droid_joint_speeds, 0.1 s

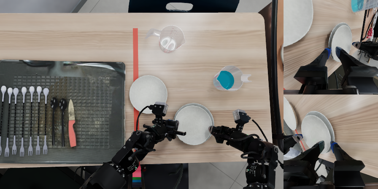R joints 3 40 -1 53 69 25 -62, 231 -287 44, 25 45 -86, -15 -86 -49, 17. L joints -17 8 46 51 -55 10 31, 253 -146 43, 25 -64 -73, -11 -76 64, 14. Camera 295 11 857, 7 -4 -100, 1 -100 4

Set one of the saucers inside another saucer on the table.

[-0.01, 0.05, 0.03, 0.01, 0.04, 0.00, -0.06, 0.83, 0.03, -0.07, 0.00, 0.12, 0.00, 0.02, 0.05, 0.85]
